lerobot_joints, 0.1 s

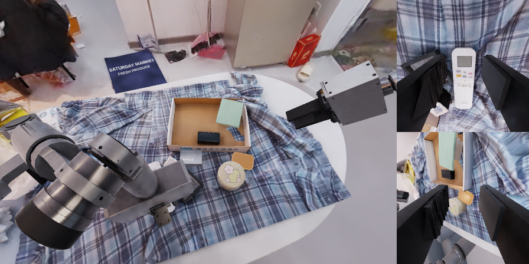R joints 56 12 -25 -95 132 51 26, 641 -254 138, 3 71 -71, -3 -71 -71, 36. L joints -23 84 -21 -110 -76 114 34, 451 81 64, 0 -1 -100, -40 92 -1, 43. Base. Head 0 60. Camera 372 -2 537, 50 -1 -86, -1 -100 0
{"right_j1.pos": 56.1, "right_j2.pos": 11.7, "right_j3.pos": -24.7, "right_j4.pos": -95.4, "right_j5.pos": 131.6, "right_j6.pos": 51.0, "right_j7.pos": 25.8, "right_grip.pos": 51, "left_j1.pos": -22.8, "left_j2.pos": 84.3, "left_j3.pos": -20.6, "left_j4.pos": -109.5, "left_j5.pos": -75.5, "left_j6.pos": 113.6, "left_j7.pos": 34.0, "left_grip.pos": 60, "forward.pos": 0.0, "left.pos": 0.0, "turn_left.pos": 0.0, "pan.pos": 0.0, "tilt.pos": 60.1}

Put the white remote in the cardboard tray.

{"right_j1.pos": 56.1, "right_j2.pos": 11.7, "right_j3.pos": -24.7, "right_j4.pos": -95.4, "right_j5.pos": 131.6, "right_j6.pos": 51.0, "right_j7.pos": 25.8, "right_grip.pos": 51, "left_j1.pos": -22.4, "left_j2.pos": 84.1, "left_j3.pos": -20.3, "left_j4.pos": -109.5, "left_j5.pos": -75.2, "left_j6.pos": 113.4, "left_j7.pos": 34.1, "left_grip.pos": 60, "forward.pos": 0.0, "left.pos": 0.0, "turn_left.pos": 0.0, "pan.pos": 0.0, "tilt.pos": 60.1}
